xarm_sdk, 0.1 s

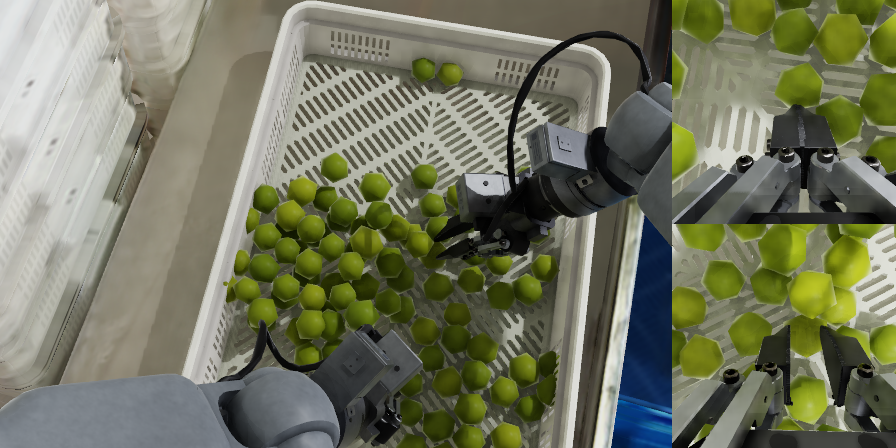R 595 -126 52, 3 62 -79, 100 -1 3, 21. L 437 -56 32, 34 -42 -84, -79 -61 -2, 0. Camera 116 33 1101, 44 -3 -90, -7 -100 0
right.set_servo_cartesian([595.3, -125.6, 51.8, 177.5, -38.0, 91.0])
right.set_gripper_position(184)
left.set_servo_cartesian([437.5, -56.3, 31.6, -178.8, -32.8, -53.3])
left.set_gripper_position(0)

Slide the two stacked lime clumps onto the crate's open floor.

right.set_servo_cartesian([603.5, -113.9, 55.6, 176.1, -37.8, 91.0])
right.set_gripper_position(178)
left.set_servo_cartesian([432.6, -62.8, 31.5, -179.7, -33.0, -53.4])
